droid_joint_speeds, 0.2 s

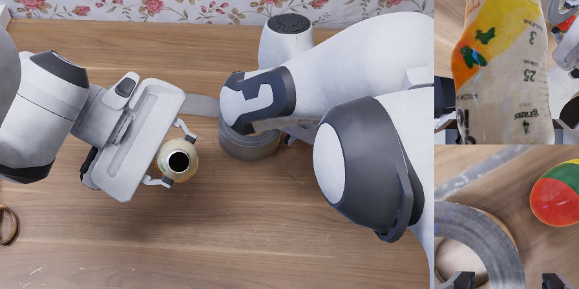R joints 9 45 4 -98 -4 142 90, 651 -112 51, -1 0 -100, -50 -86 1, 58. L joints -5 21 3 -125 -66 102 41, 476 61 198, -26 -87 -41, 77 -44 46, 66. Camera 26 -19 863, 59 2 -81, 4 -100 0

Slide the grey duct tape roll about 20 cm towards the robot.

[0.01, 0.06, -0.01, 0.03, 0.00, 0.04, 0.00, 0.25, 0.00, 0.00, 0.00, 0.00, 0.00, 0.00, 0.00, 0.23]
